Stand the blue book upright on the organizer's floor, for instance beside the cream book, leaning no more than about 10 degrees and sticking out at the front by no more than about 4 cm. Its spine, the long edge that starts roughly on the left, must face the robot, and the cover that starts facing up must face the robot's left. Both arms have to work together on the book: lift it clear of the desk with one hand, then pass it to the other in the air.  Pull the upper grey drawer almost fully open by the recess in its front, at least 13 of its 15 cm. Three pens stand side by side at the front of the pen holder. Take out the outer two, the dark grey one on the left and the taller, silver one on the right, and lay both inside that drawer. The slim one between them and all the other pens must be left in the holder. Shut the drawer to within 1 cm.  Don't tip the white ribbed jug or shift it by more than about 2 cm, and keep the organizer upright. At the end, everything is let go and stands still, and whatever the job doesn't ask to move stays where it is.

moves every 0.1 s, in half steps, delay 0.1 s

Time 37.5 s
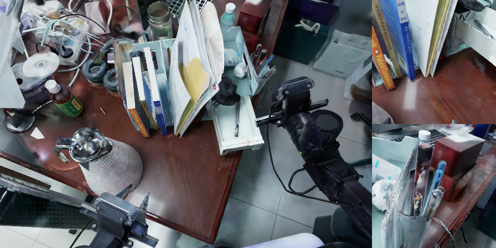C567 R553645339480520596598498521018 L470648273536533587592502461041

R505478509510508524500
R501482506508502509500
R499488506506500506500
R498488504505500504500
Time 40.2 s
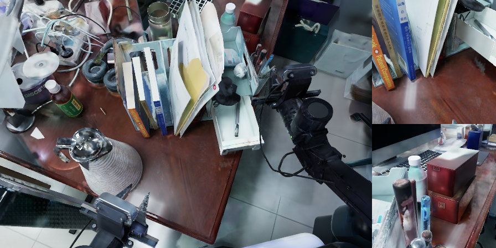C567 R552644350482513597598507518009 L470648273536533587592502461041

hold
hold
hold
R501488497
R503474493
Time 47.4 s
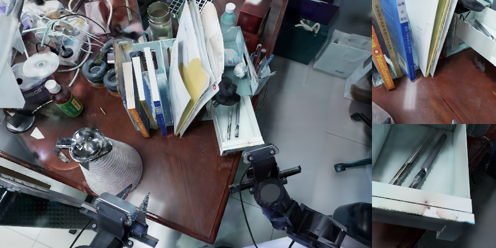C567 R538669300486549586597491521000 L470648273536533587592502461041

R487512524522510524500
R491494520517504516500
R494486513511502510500
R494482509509502506500
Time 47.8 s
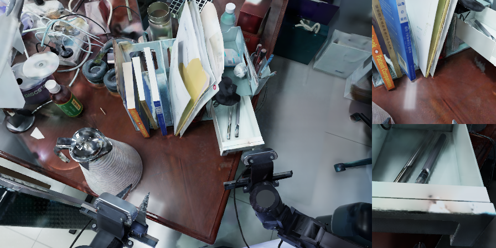C567 R536672302485541590598498517000 L470648273536533587592502461041

R495488508506502506500
R497488507505502504500
R499490506
R499494503
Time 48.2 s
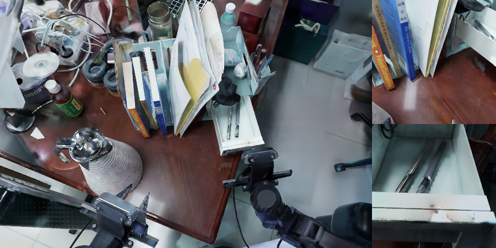C567 R536671303485539591599499517000 L470648273536533587592502461041

R499494503
hold
hold
hold
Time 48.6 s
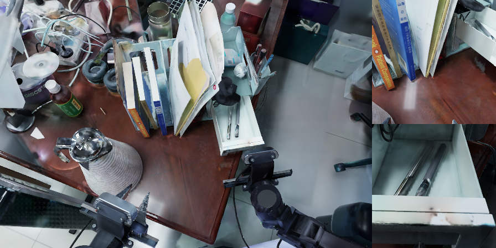C567 R536671303485538591599500517000 L470648273536533587592502461041

R496500521503502501500
R493500542
R485498568507498503500
R481496584509496504500
R479496592511496503500
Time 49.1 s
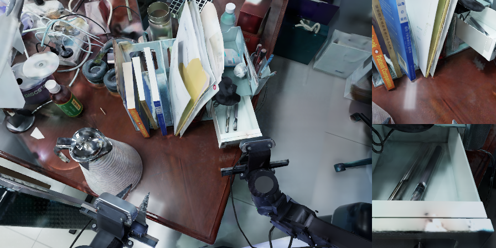C567 R535672317487536593599499514000 L470648273536533587592502461041

R476492595511496503500
R476494587509494504500
R478494582509494504500
R480494566509494504500
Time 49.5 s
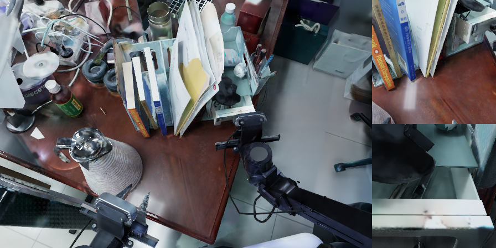C567 R532672332487531594599499514000 L470648273536533587592502461041

R484494554508494505500
R488496538505496504500
R488496526504496502500
R491496512
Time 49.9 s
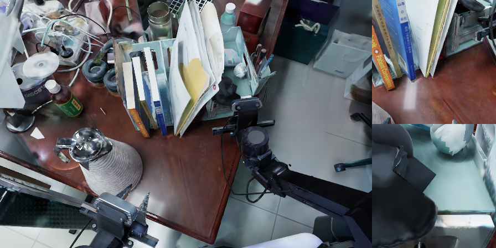C567 R531672340486528595599500514000 L470648273536533587592502461041

R493496504
R494496501
R493498500
R493498500
R494498499
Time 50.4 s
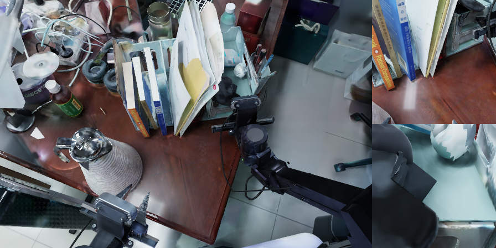C567 R531672341486528595599500515000 L470648273536533587592502461041

R496498500
hold
hold
hold
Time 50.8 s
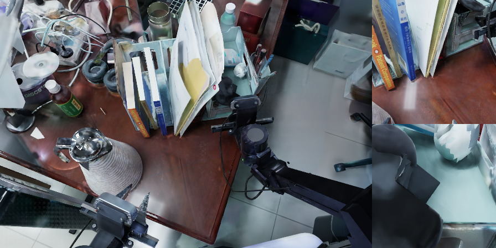C567 R530672341485527595599500516000 L470648273536533587592502461041

R507492470503500501540
R516486441506500501540
R525476407510500501530
R533470390513502502511
R532472398511502503500
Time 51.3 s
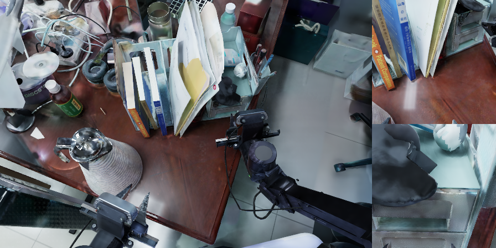C567 R534667323482521596598500518040 L470648273536533587592502461041

R530478416510504501500
R520492452504504500500
R511502484
R505508497
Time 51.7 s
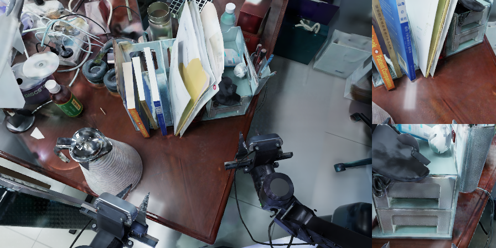C567 R537664315483517597599501517040 L470648273536533587592502461041

R505508497
R505508497
R505508497
R503506498
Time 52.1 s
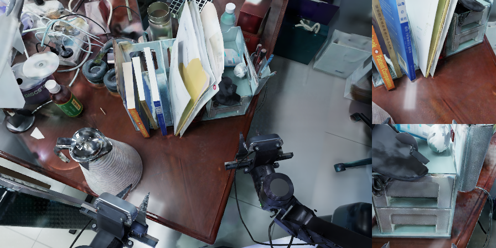C567 R537664315484518597599500517040 L470648273536533587592502461041

hold
hold
hold
hold
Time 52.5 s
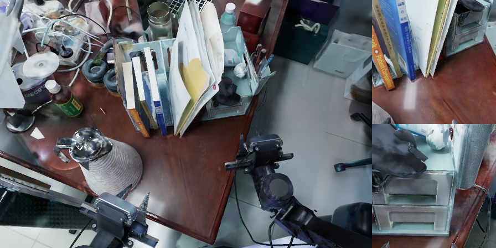C567 R537665315484518597599500516040 L470648273536533587592502461041

hold
hold
hold
hold
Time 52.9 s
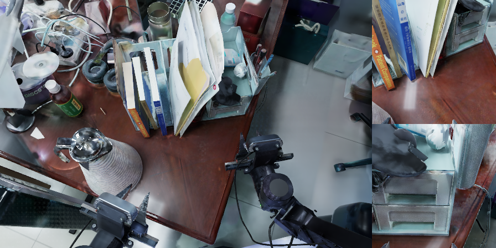C567 R537665315484518597599500516040 L470648273536533587592502461041

hold
hold
hold
hold
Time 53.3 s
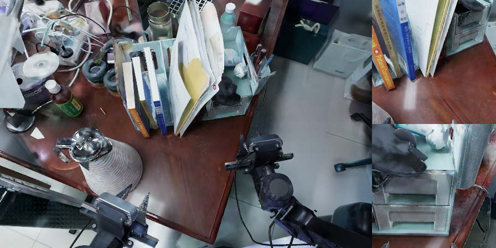C567 R537665315484518597599500516040 L470648273536533587592502461041

hold
hold
hold
hold
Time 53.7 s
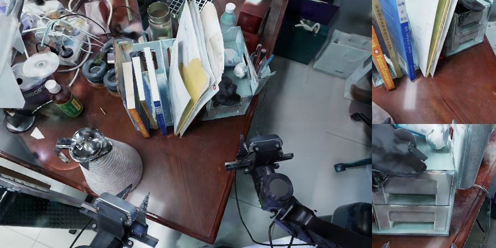C567 R537665315484518597599500516040 L470648273536533587592502461041

done
